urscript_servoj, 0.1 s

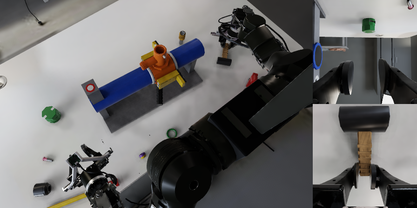R joints 32 35 -7 37 43 -23 -68, 316 -407 20, 9 -14 -99, 75 66 -2, 22. L joints 46 -46 -17 115 -46 13 7, 224 337 166, 90 10 -42, -11 99 0, 38. Camera -6 206 852, 30 -21 -93, -58 -82 0
servoj([0.5649, 0.6031, -0.1231, 0.6514, 0.7470, -0.4098, -1.1798]) # right
rq_move(189) # right
servoj([0.8076, -0.7957, -0.2955, 2.0048, -0.8100, 0.2210, 0.1293]) # left
rq_move(140) # left

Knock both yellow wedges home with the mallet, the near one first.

servoj([0.5771, 0.5886, -0.1194, 0.6188, 0.7500, -0.3951, -1.1407]) # right
rq_move(237) # right
rq_move(137) # left
